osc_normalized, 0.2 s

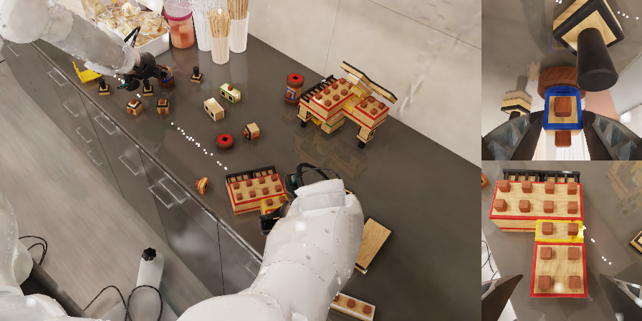R 492 -209 80, 24 44 -87, 88 -47 0, 74. L 610 422 42, 69 16 -71, -22 97 0, 31. Camera 133 -458 807, 42 46 -78, 74 -67 0

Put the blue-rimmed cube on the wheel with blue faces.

[0.000, 0.000, 0.000, 0.000, 0.000, 0.000, -0.97, -0.007, 0.000, -0.024, 0.000, 0.004, 0.000, 1.00]
